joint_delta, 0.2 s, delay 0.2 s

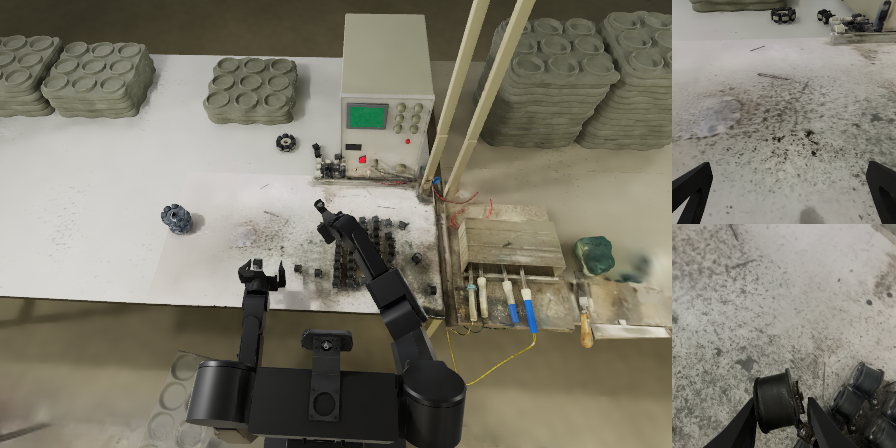R joints -44 -2 33 -60 -24 15 62, 590 44 98, 43 41 -80, 70 -71 1, 31. L joints -3 -6 2 105 4 0 -31, 453 233 93, 95 1 -32, 0 -100 -2, 99. Camera -95 -35 1268, 51 3 -86, 3 -100 -1

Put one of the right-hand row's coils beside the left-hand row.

R443429530723528515380481
